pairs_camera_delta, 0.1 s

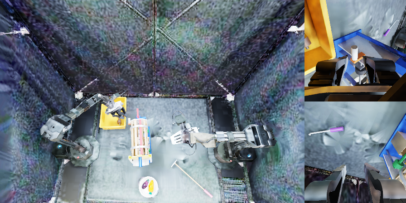R 161 197 1013, -10 12 99, -94 30 -13, 30. L -183 103 1171, 67 55 50, 73 -35 -59, 28. Camera 1236, -1 -45 -89

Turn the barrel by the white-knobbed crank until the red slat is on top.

R: position x=+0 y=+0 z=+0 grip=+1 | L: position x=+7 y=+9 z=+10 rotation rx=-0.1 ry=+0.0 rz=-0.1 grip=+6
